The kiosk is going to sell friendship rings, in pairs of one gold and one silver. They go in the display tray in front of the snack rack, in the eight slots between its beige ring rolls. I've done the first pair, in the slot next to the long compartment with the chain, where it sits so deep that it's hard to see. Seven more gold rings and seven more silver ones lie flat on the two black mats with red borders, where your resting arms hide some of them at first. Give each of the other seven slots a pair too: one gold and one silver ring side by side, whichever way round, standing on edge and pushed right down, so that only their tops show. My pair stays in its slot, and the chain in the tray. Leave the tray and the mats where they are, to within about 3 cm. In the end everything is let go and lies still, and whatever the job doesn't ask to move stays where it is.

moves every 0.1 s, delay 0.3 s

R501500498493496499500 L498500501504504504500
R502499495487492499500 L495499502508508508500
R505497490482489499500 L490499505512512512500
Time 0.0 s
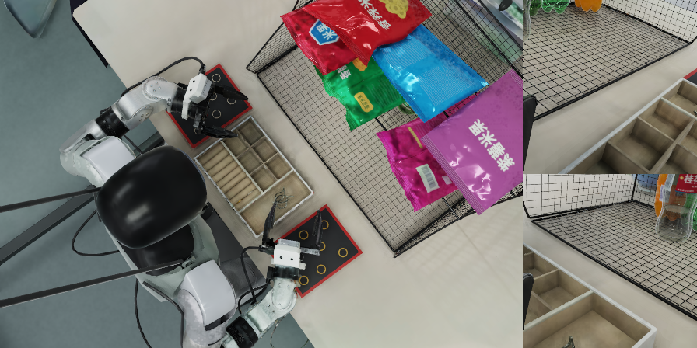C579 R518783287517499599598490483082e476772215 L490781332596508474476477406082e411775315

R508496487482489499500 L486498507513513513500
R511497482481489499500 L481500510513513514500
R513497479481489499500 L478501513513513513500
R516498475481489499500 L475503516514513513500
R517498473482489498500 L473503517514512513500
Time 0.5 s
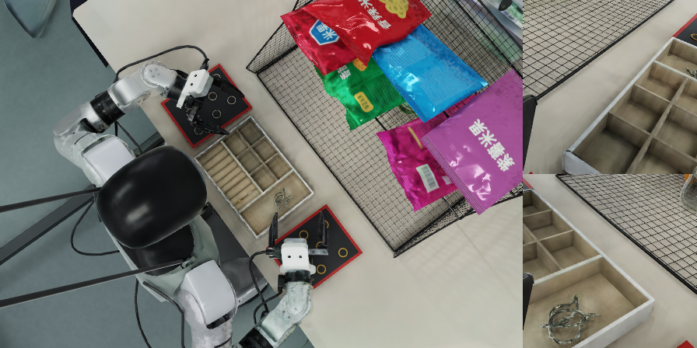C579 R519783283503522597599486501082e483765209 L486781334589526462465486408082e410769323

R520500471481490498500 L472503518515512513500
R519499473483491498500 L473504517514512512500
R515498482488495498500 L481503514510508508500
R513499485490495498500 L485502512509507507500
R513499486489494498500 L486502512509507507500e498479509
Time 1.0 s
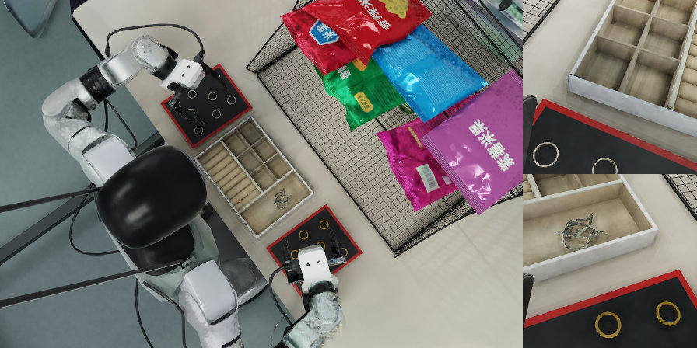C579 R523784272484551585596488525082e494755205 L475783339571551452447494415082e407760330

R514500485489494497500 L486501512510507508500e498477510
R510500488492497498500 L491500508506504505500
R509500491492497498500 L494500506505504504500
R510499492491496497500 L493501507506505505500
R511500491489495497500 L492502509508506507500e502481508
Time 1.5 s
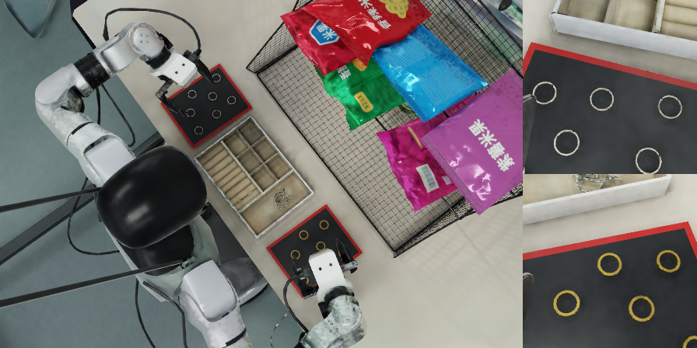C579 R527785266476564573593493537082e500749206 L468785343557567452437498422082e407752334

R510501491490496497500 L492501509508506507500e502478508
R509501492487494497500 L494500508509507507500
R509501493484492497500e518478511 L496501506510508508500
R508500494488494497500e514481508 L498500506509506506500
R505501495494499499500 L498500505505503503500
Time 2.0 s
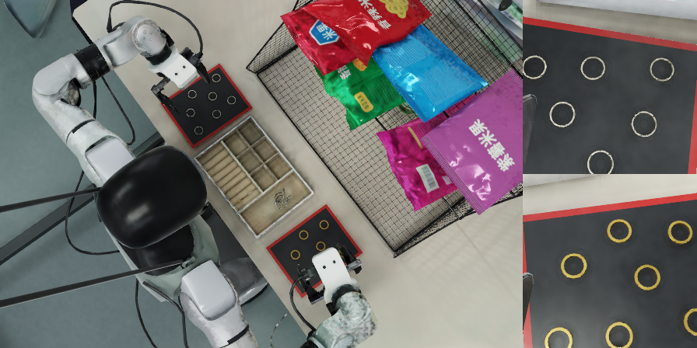C579 R528786263471574561589497546082e504745208 L464786344545576453429498429082e408747336

R505498499 L499499505
R507496501 L500497506e501493501
R507495501 L501497506e501493501
R508495501501502498500 L501496505
R507495501 L502497503
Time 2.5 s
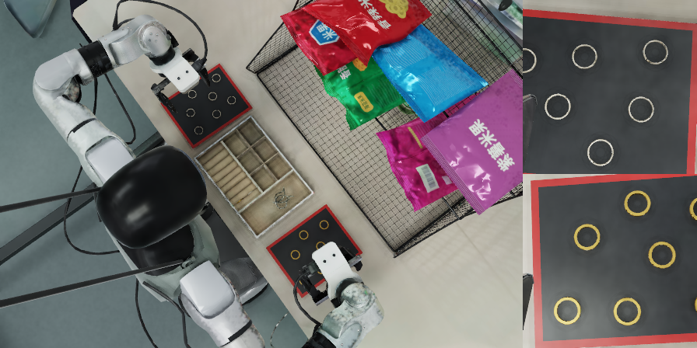C579 R529787261467581548585503553082e508741210 L463787344537581455424498435082e409744338

R504497501 L501497503
R502498501 L501498502
L501499501
hold
hold
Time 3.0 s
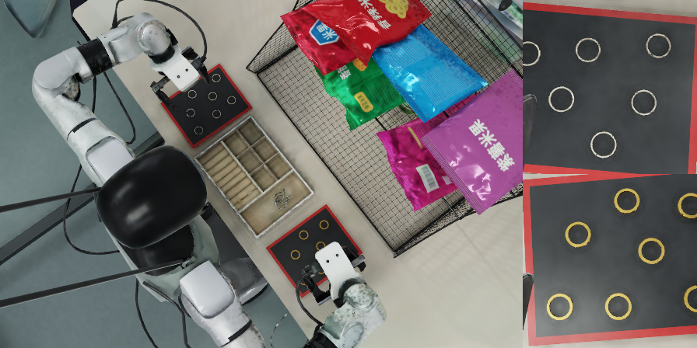C579 R530786261469581549586502552082e509741210 L463786345537582456425499434082e409743338

hold
R501503505494498494460
R502506511489497489460
R502515518484495486470
R502523522482496486489
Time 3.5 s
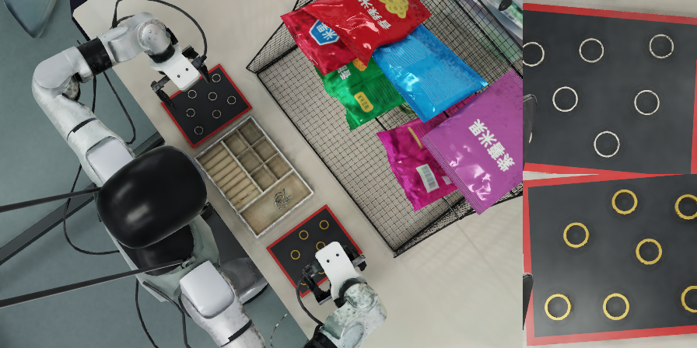C579 R531786261470582549586501552075e510741211 L463786346537582457425500434082e409742338

R501530521481497487500
R499532515481498489500
R501527509484498490500
R502521507485498490500
R502517507487497490500
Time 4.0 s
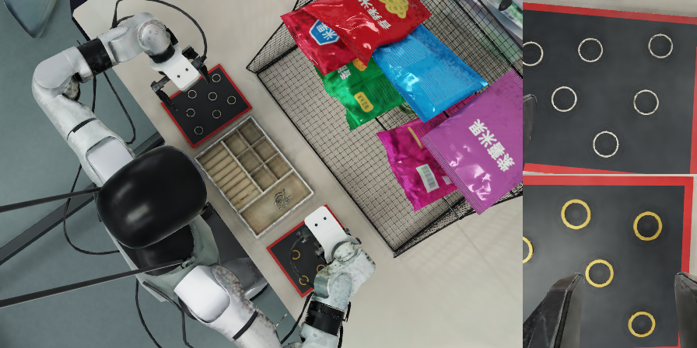C579 R533790273486594530581494558038e517743220 L463786346537582457425499434082e409742338

R501513508489497491500
R501511506491498492500
R501507504494498495500e506497513
R501505503493498493500e506495515
R501505504491497492500
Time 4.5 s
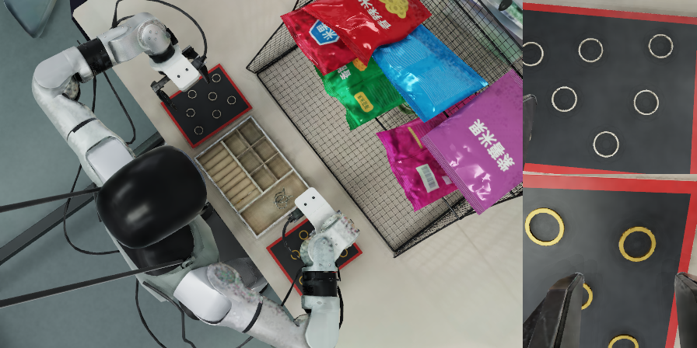C579 R533798278498599512578494562038e522748231 L463786346537582457425499434082e409742338

R500507505489496490500
R500505503492497492500
R502504501490497489500
R501502503487495486500
R501501504484494484500e504488542
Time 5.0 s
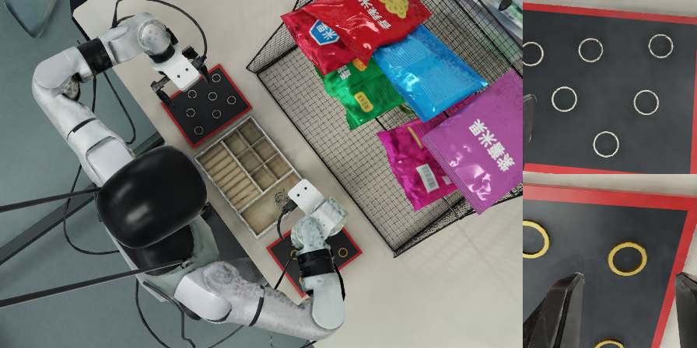C579 R533800280508600500575494565038e525747240 L463786346537582457425499434082e409742338

R502502499483495483500e501486543
R501503494487498489500
R501504493493499495500
R502501497
R501500502
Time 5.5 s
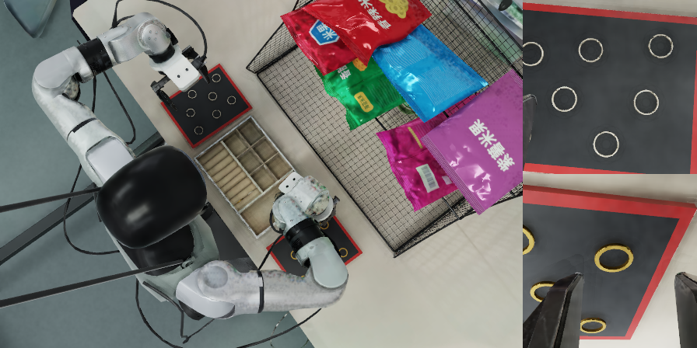C579 R533800282527595482570494571038e527743253 L463786346537582457425499434082e409742338

R501499503
R501499503
R501499503
R501499503
R501499503
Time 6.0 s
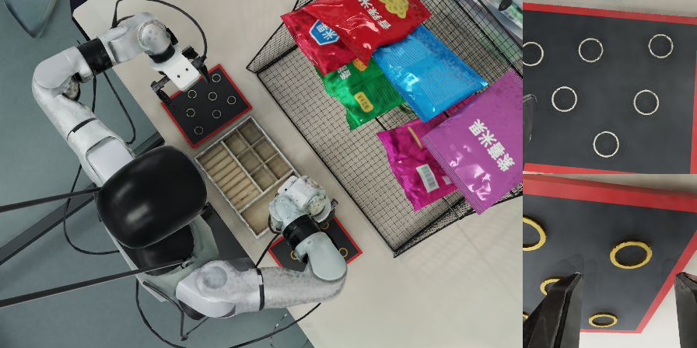C579 R533801280529593477570496571038e526743255 L463786346537582457425499434082e409742338

hold
hold
hold
hold
R499503500
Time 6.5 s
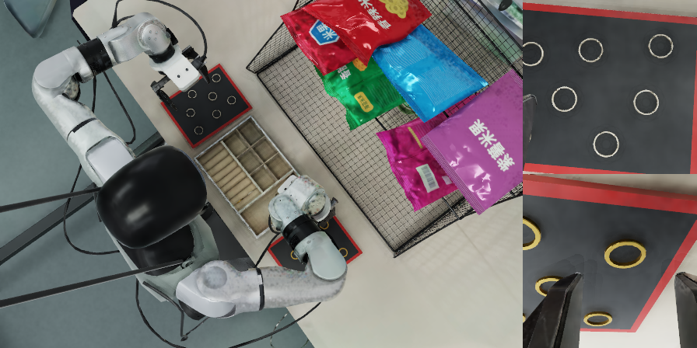C579 R534800280530593478569495572038e526743255 L463786346537582457425499434082e409742338

R498506499
R498506499
R499506498
R499507498
R499509498
R499507499
R500505499e500499503
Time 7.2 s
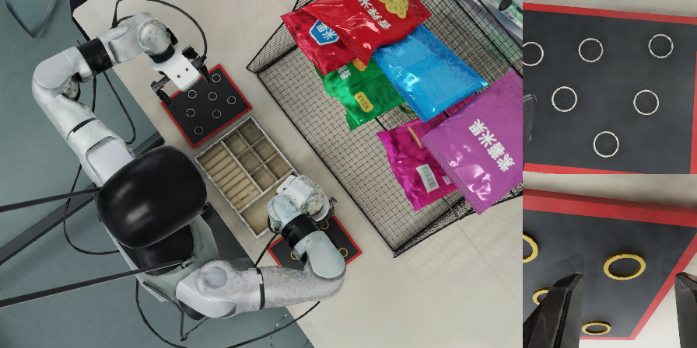C579 R533802281530593479569494572038e526744256 L463786346537582457425499434082e409742338

R499504499e500497503
R497503496
R497503496
R497503497499500501475
R497503497499500501475
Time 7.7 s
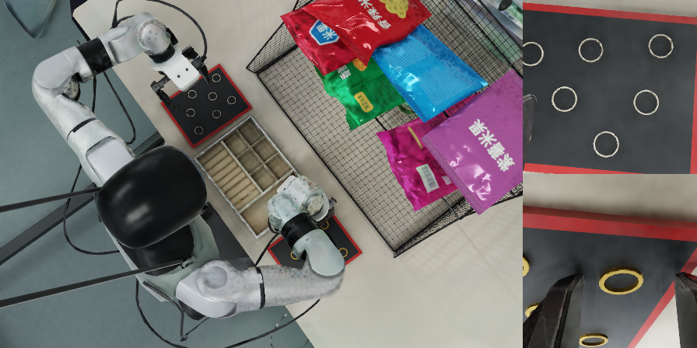C579 R534804281531593479569493572038e526745256 L463786346537582457425499434082e409742338

R497503497499500501487
R497502497499501502495
R497502498499500502495
R498502498499500501495
R499502498499500501505
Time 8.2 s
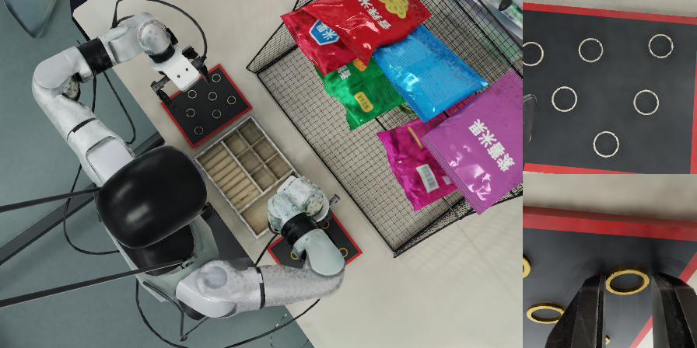C579 R534804281532593479569493572019e526745256 L463786346537582457425499434082e409742338

R498502498
R498502498
R499502498
R499502498
R499502498
R499501498
R499501498
R499498498 L501500502502501501500
R499495498 L503501505504502502500
R496493500504501505500 L504505509507504504460
R495491503510502509500 L504510512509505506460
R490487509516503512500 L505516514511506508470e515503509
R485484515519502514500 L505520515512507509488e517505509
R476481522520501514500 L504523517513508511500
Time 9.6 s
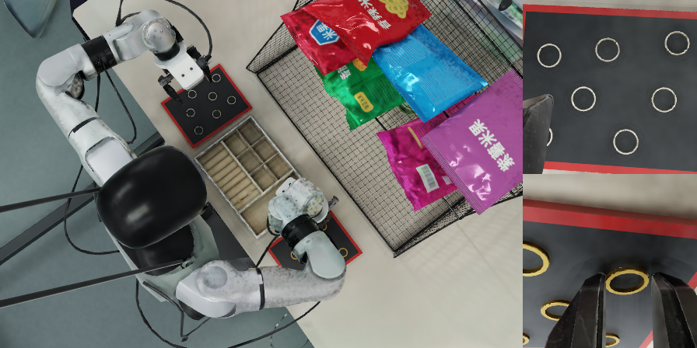C579 R532804280526594480570496571019e526744254 L466786348536585461422504437058e412743340

R471480525520502514500 L505524518515509510500
R467481527519502513500 L504522516515509511500
R468482525518503512500 L503519515515509510500
R473485522514502509500 L502515512512507508500
R474487521513502508500 L502512511512507507500e510497504
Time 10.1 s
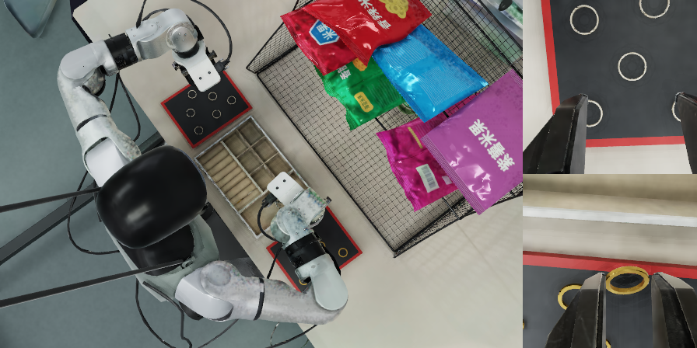C579 R523799284505600501573496568019e526746245 L471791354525593474416508447037e419746343

R471488522513503509500 L503510509513508507500e510496504
R470489521513503509500 L502510508513508507500
R470490521513503509500 L502510506513507507500
R470492521513503509500 L504508506513508506500
R471492521513503509500 L505506506513508506500
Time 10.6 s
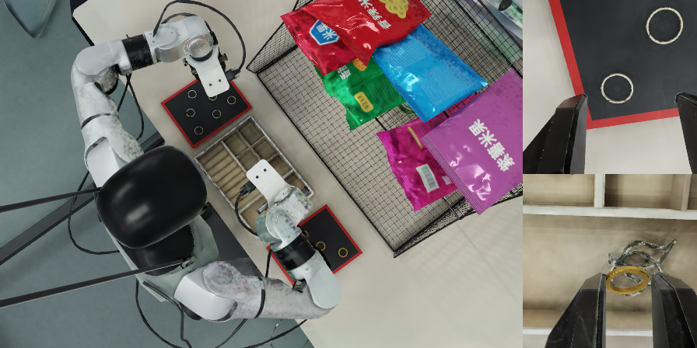C579 R507795294486596523576496565019e524754248 L473797360511599493409507460037e426747345

R471493522513504508500 L504504505513508506500
R467495522513504509500e492510510 L503502504514508506500e507496502
R471496518511504508500e493508508 L503502503512507505500e506495502
R469498512509502511500 L501502501511507505500
R475500513511502510500 L500503501510506505500
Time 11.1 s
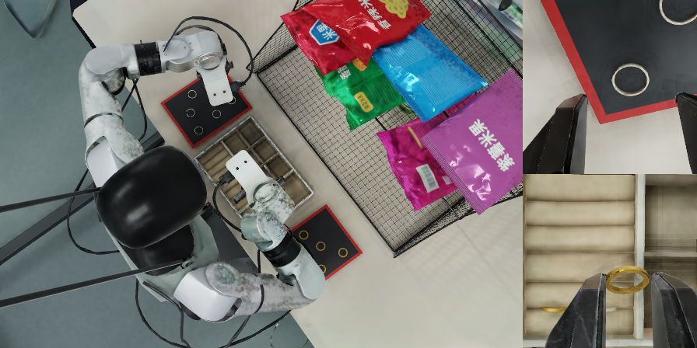C579 R493793304472586543579495561019e518764251 L474800363502599511404505472037e429748346

R479501513511501509500 L503500500510506504500
R486499510508500505500 L503499501507505502500
R489500509508501505500 L503499501506504502500
R489502508509501506500e499501488 L503499501506504502500
R489502507509500506500e500501486 L503499501506504502500e505495502
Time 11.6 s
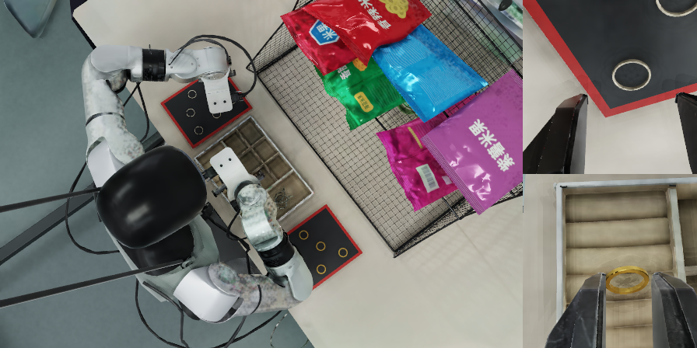C579 R481793309462574555582499558019e513769250 L474801363497597525402502481037e431747346

R489501505507500506500 L503499500505504501500e505494502
R489500505507500506500 L501500499504503501500
R494500504505500503500 L500501498
R495500504507500504500 L503499500503502501500
R495502503509500506500 L503498502505502501500
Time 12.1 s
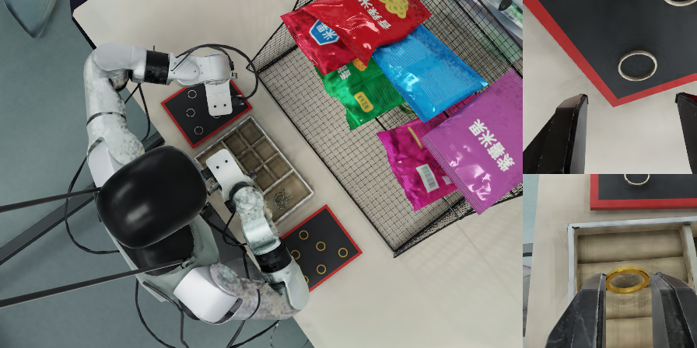C579 R477795312457564563583501556019e511771245 L475800364495595532401500486037e432746347

R494502503510500507500 L503498501505503501500
R495499502507499504500 L503499500504502500500
R496498501504499501500 L504499500502502500500e504496501
R497499499 L504499500e504496501
R498499499 L502500499
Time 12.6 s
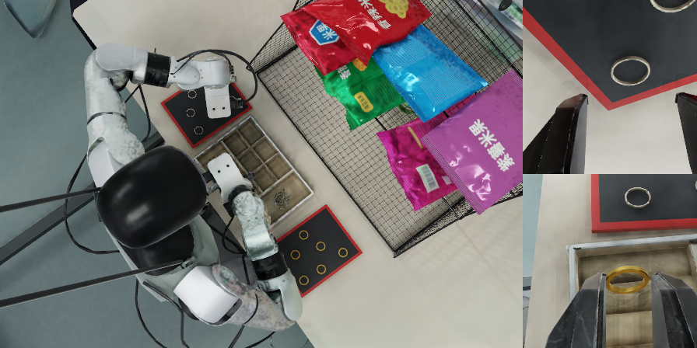C579 R475796314453553571584502554019e509773240 L474801363494593535401498487037e432746347

R498499499
R498499499
R498499499
R498499499
hold
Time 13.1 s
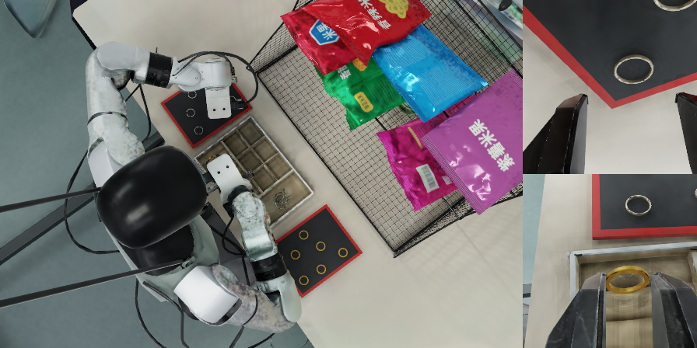C579 R475796314453551572584501554019e508773240 L475801364494593537401498489037e433745347

hold
hold
hold
R500504501 L500503499
R499508502500499501500 L500506499
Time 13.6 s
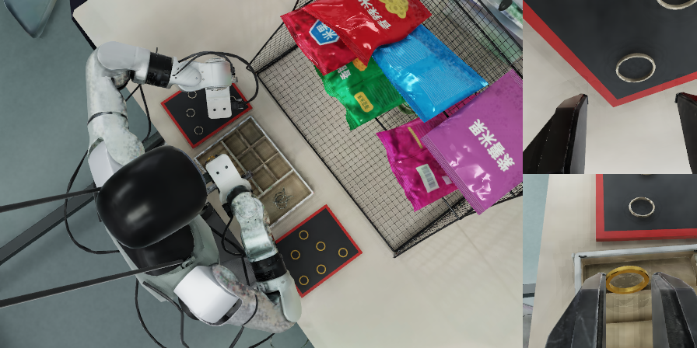C579 R474796314452551572584501555019e508773239 L475800364494593537401498489037e433745347

R500511502 L499509499
R499510502 L498511500
R499508501 L498510502
R499507501 L498507502
R499507501 L498504502
R499507501 L498502502
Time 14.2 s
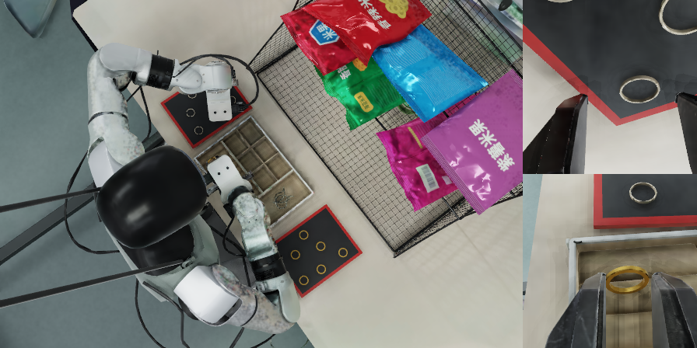C579 R474799314452551571583501555019e508773239 L475803363495593536401499489037e434746347

R499507501 L498502502
R499507500497500499500 L498502501
R499507500497500499500 L498502501e502495501
R499507499497500499500 L498502500501500501476e502494501
R499507499497501500500 L497502499500499501476
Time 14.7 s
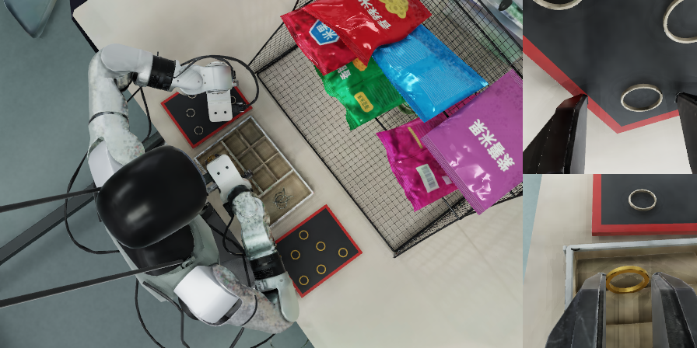C579 R474799315451549572583500556019e507774239 L475804363495593536401499489037e434747347

R500504500 L499501499499500500487
R500504500 L500501498499500500495
R500504501 L500501498499501500495
R499503501 L500501498499500500495
R499503500 L500501498499500500505
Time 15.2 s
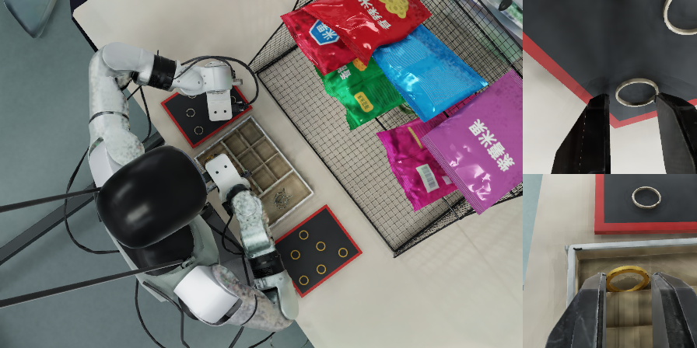C579 R473800315451550572583500556019e507774240 L475804364494592538401499488018e434746347

R500503500 L500501498
R500503500 L500501498
R500503500 L500501498
R500503500 L500501498
R500503500 L500501498
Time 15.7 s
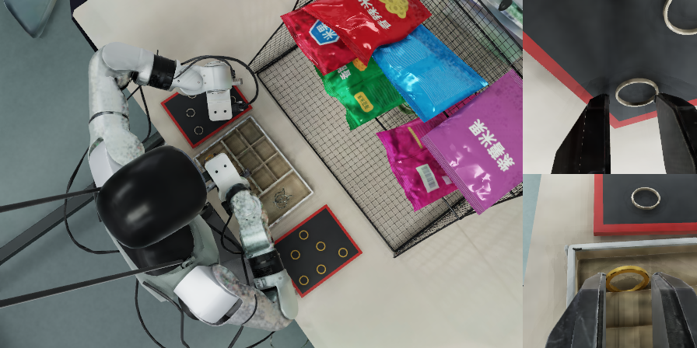C579 R473800316452550572583500556019e507774240 L475804364494592538401499488018e434746347

R500503500
R500503500 L500501498
R500503500498500500514 L500498498
R500503500498500500506 L500494498
R500499500496499497500 L500493497496500499500
R498496499493499495500 L501492498493498497500
R502492496491499493500 L502489497489495494500
R507491494491499493500 L503487494485494493500
R520491486487499489500 L503485489482493491500
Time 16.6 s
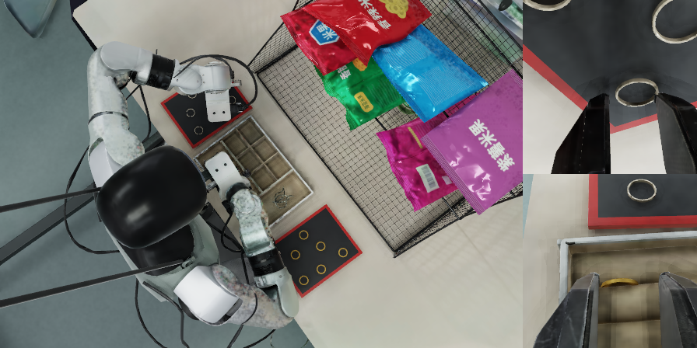C579 R474801316453554570583500556025e508774242 L474804362494594534401498488018e433745347

R528490481485499486500 L503484484480492491500
R533491477485498487513 L503485482482493491500
R535495474486499489513 L504486481484494492500
R535496475487500490507 L504488482486494493500
R533495477489499490500 L504488480486494493500
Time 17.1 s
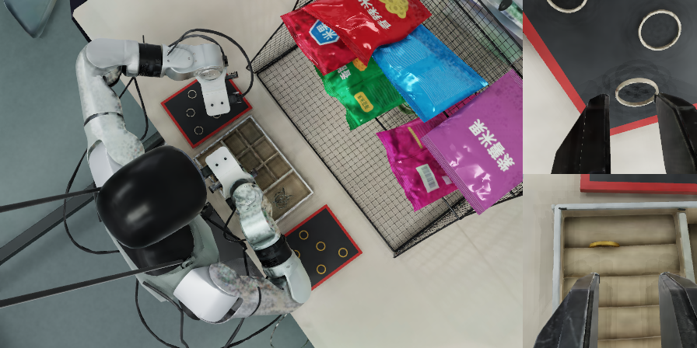C579 R480796311462572557581496559027e514769248 L474799358502599510402504478018e429741347

R534495478489499490500e520465491 L503489479486494493500
R534496479489499490500e518462489 L503489478486495493500
R531498478489499492500 L503490477486495493500
R532501478489499491500 L503490476485495493500
R533501479489499491500 L503491476486494493500
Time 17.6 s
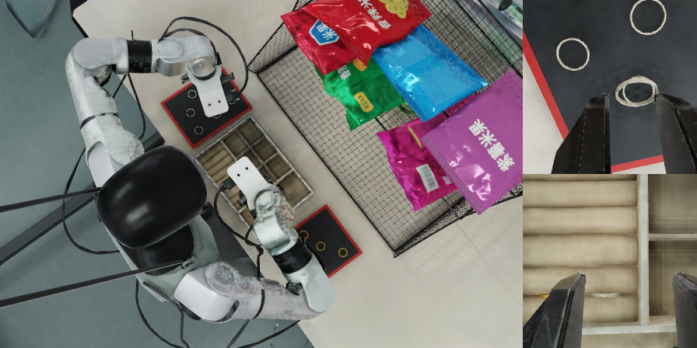C579 R495795300474587542579494561037e522758246 L474796350510599491405507469018e426739346

R535500481490499489500 L503492476486494493500
R536501480490500489500 L503493476486494493500
R537501480490500489500 L503493477486495493500
R538502480490499489500 L503494478486495493500
R539503480490499488500 L503496479485495493500
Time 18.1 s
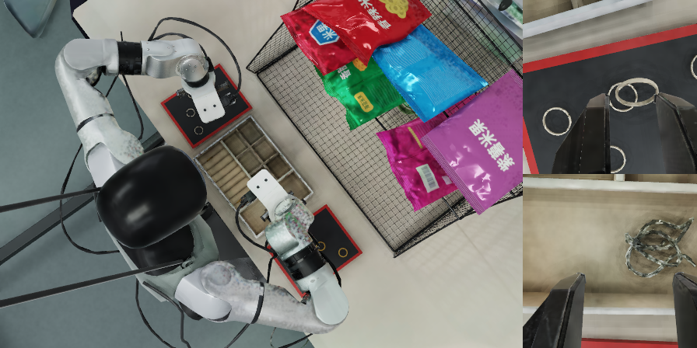C579 R510795288488597523576495565037e526743241 L474794339521593469409507459018e421737345

R538504480490499488500 L503497480486495494500
R539504479490500488500 L502499482486494494500
R540504479490500488500 L501501485486494494500
R538504481491500488500 L501501487487495495500
R529502488494500491500 L502500492491496496500
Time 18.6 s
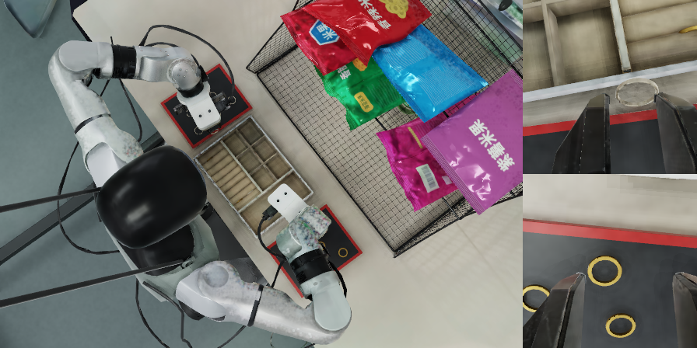C579 R524797278502600505573495568037e526735238 L475793329532582452413506451018e419737344

R525501490494500491500 L502500493491496496500
R524501492494500490500 L501501494491496497500
R523501493494500490500 L501502494491496497500
R520500495495500491500 L501501496493497497500
R518499496496500492500 L500501496494497498500
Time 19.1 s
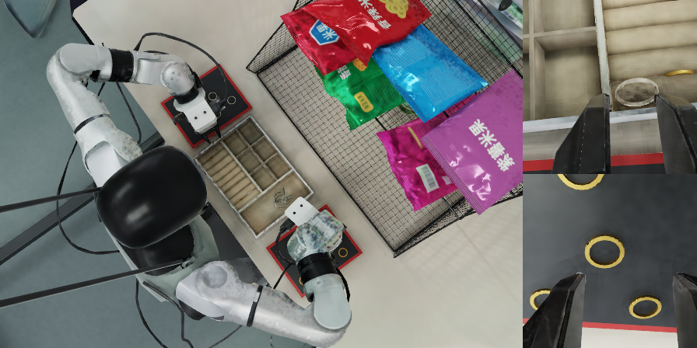C579 R534799270514599492571496570037e526734238 L475794324541571442416503445018e418738343

R515498498497500494500 L500500498495498499500
R514498499497501494500 L500501498495498499500
R514499499497501493500 L500501498495498498500
R514499499497500492500 L500501497494498498500
R515499499497500492500 L500501498494498498500
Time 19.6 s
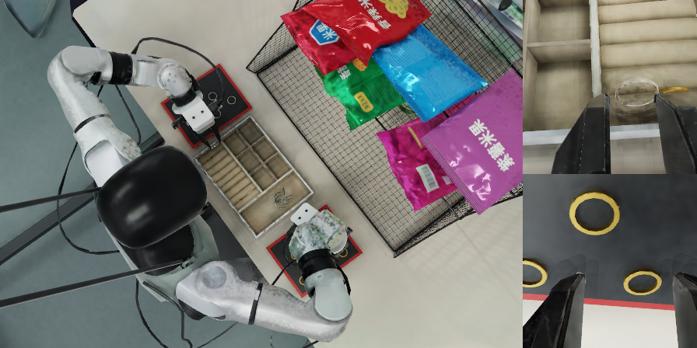C579 R539801267522596484569497572037e527734240 L475795322545564438418502442018e417741343

R513497501499501494500 L500500499496498499500
R511496502500501495500
R509495503501501496500
R508495503501501497500
R507496504502501497500
